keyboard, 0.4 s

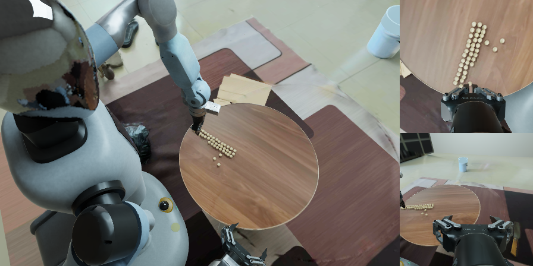R 159 886 170, 56 57 60, 73 1 -69, 104. L -8 1108 659, 0 100 0, -32 1 -95, 9. Camera 1152, 0 86 51, 100 0 0

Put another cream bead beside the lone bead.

L> d19 s52 x4
